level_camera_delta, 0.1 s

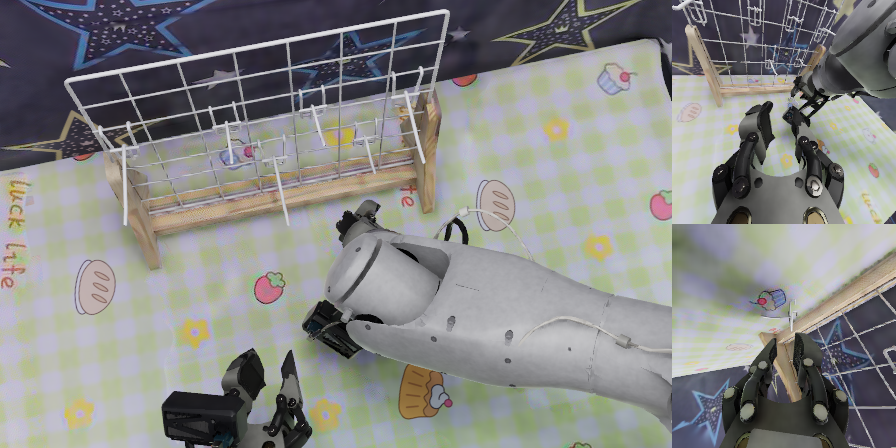R 44 981 331, -1 85 52, -83 -30 47, 23. L -61 859 152, 15 19 97, 97 -24 -10, 23. Camera 1044, 0 95 33, 100 0 0

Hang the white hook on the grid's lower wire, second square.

R498501508501497497499 L503502499500500500499
